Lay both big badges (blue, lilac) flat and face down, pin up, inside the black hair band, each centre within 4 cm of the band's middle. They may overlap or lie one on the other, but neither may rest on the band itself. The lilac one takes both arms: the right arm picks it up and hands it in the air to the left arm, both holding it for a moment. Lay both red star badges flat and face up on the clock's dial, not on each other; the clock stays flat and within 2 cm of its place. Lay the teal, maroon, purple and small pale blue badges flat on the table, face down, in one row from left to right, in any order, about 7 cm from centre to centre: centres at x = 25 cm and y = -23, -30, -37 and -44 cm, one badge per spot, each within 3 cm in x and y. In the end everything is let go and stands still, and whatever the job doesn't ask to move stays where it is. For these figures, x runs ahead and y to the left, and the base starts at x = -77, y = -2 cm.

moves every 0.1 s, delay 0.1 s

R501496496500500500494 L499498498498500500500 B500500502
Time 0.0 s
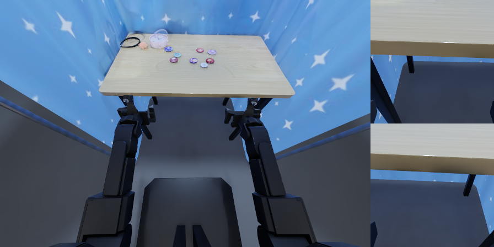C560 R563614335497538592600500503100e577608215 L451611336500537593600498500099e439609216

R505490494499501500494 L498496496497500500500
R507479485498501500491 L496489492495500500494
R509470479499501500495 L494482488493500500495
R510474485 L494481493
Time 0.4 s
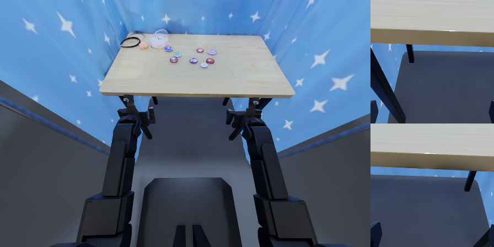C560 R563610330497542591600501503088e577608213 L451611333501547588600498500094e439609216

R512473485501501499494 L492481493497500501500
R512472481498501499494 L493484489492500500500
R514464476499501499500 L491476489492500501500
R511473484 L493477495
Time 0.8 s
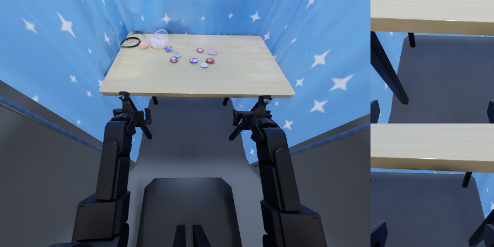C560 R565603325497545589600502503082e579607209 L449609328501557582600498501094e437608216

R511473484501501498500 L493476495498500500493
R511473480498501499500 L493481489492500500493
R513464476499501499500 L491474489493500501500
R511472485 L494476496
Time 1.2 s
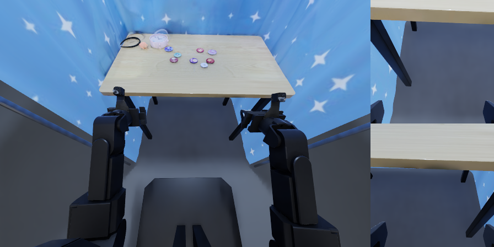C560 R568595317497548587600502502082e582606206 L447604324500567574600498501086e435608219

R510472484501500498500 L492476491494500501500
R510473479498500499500 L490476482486500500500
R511470481 L487463484488500501494
R507477487501501498500 L487462484489500502494e330379574
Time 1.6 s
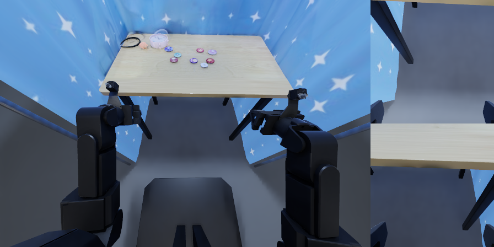C560 R571585311497550586600501502082e586604205 L445598318502578562600494504085e426603226

R505490493 L488480482489506509500e358384561
R504492498 L487485476486504508500e399381559
R504495499 L488486476487504507500
R503495500 L496482485492504504500
